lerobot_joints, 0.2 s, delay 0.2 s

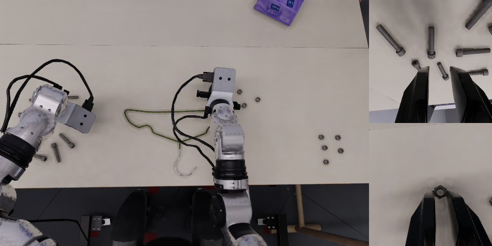R joints -50 10 -10 29 -2 51 -9, 446 -52 35, 76 7 -65, 8 -100 -1, 13. L joints -56 72 -62 14 25 9 -80, 297 339 64, 5 37 -93, -99 17 2, 21. Camera 151 24 719, 26 -1 -97, 15 -99 5
{"right_j1.pos": -50.2, "right_j2.pos": 9.8, "right_j3.pos": -9.7, "right_j4.pos": 29.5, "right_j5.pos": -2.1, "right_j6.pos": 51.0, "right_j7.pos": -9.3, "right_grip.pos": 15, "left_j1.pos": -56.3, "left_j2.pos": 71.6, "left_j3.pos": -61.9, "left_j4.pos": 14.0, "left_j5.pos": 25.0, "left_j6.pos": 9.3, "left_j7.pos": -80.3, "left_grip.pos": 26}

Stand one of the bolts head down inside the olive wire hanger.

{"right_j1.pos": -36.4, "right_j2.pos": -0.6, "right_j3.pos": -4.5, "right_j4.pos": 4.7, "right_j5.pos": -1.5, "right_j6.pos": 59.4, "right_j7.pos": 4.9, "right_grip.pos": 0, "left_j1.pos": -56.3, "left_j2.pos": 71.6, "left_j3.pos": -61.9, "left_j4.pos": 14.0, "left_j5.pos": 25.0, "left_j6.pos": 9.3, "left_j7.pos": -80.3, "left_grip.pos": 25}
